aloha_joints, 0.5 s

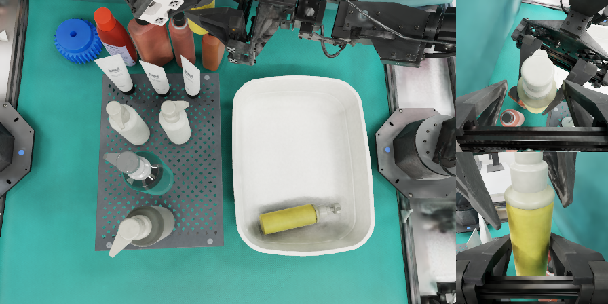R joints -23 -4 31 -24 -20 22, 169 13 290, 25 96 -15, 97 -25 1, 38. L joints 22 -6 2 -6 43 9, 170 13 345, 22 -74 -64, -96 -28 -2, 65. Camera -127 -8 691, 18 -5 -98, 0 -100 5
[0.387, -0.106, 0.040, -0.112, 0.759, 0.160, 0.99, -0.402, -0.075, 0.544, -0.424, -0.352, 0.379, 0.58]

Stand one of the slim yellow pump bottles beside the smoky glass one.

[0.383, -0.096, 0.045, -0.117, 0.756, 0.158, 0.00, -0.404, -0.075, 0.544, -0.424, -0.352, 0.379, 0.00]
